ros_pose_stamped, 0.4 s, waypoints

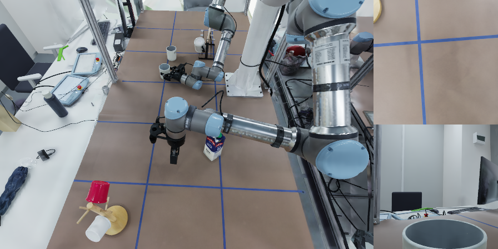R 604 -81 61, 87 -50 0, -50 -87 -1, 87. L 446 732 252, 4 3 -100, -7 -100 -4, 88. Camera 384 1125 1028, 2 -58 -81, -100 -4 0
right_pose: {position: {x: 0.6039, y: -0.0808, z: 0.0612}, orientation: {x: 0.683, y: -0.186, z: 0.682, w: 0.181}}
right_gripper: {position: 0.0872}
left_pose: {position: {x: 0.4463, y: 0.7316, z: 0.2518}, orientation: {x: -0.999, y: 0.036, z: -0.021, w: 0.017}}
left_gripper: {position: 0.0876}

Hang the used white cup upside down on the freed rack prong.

right_pose: {position: {x: 0.5771, y: -0.0669, z: 0.0856}, orientation: {x: 0.724, y: -0.196, z: 0.639, w: 0.170}}
right_gripper: {position: 0.0876}
